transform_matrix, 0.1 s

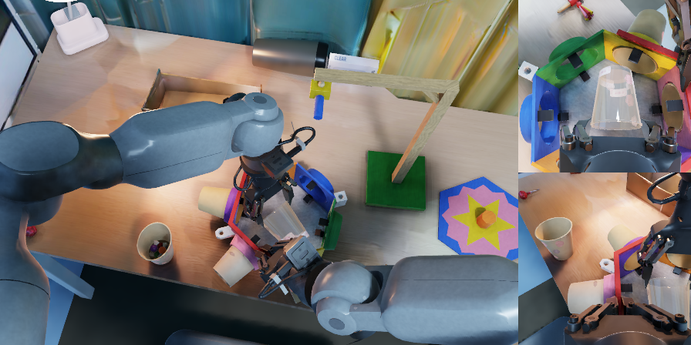R 391 39 106, 35 49 -80, 82 -57 1, 8. L 486 20 65, -18 -21 -96, -77 64 0, 72. Camera 120 -13 1089, 40 7 -91, 18 -98 0
right matrix: 0.451 0.821 0.350 0.391 0.658 -0.571 0.492 0.039 0.604 0.009 -0.797 0.106; gripper: 0.008
left matrix: -0.612 -0.770 -0.179 0.486 -0.740 0.638 -0.212 0.020 0.277 0.003 -0.961 0.065; gripper: 0.072

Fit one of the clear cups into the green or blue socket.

right matrix: 0.488 0.786 0.379 0.390 0.625 -0.618 0.477 0.052 0.609 0.004 -0.793 0.109; gripper: 0.000
left matrix: -0.555 -0.816 -0.162 0.488 -0.784 0.578 -0.225 0.024 0.277 0.002 -0.961 0.066; gripper: 0.031
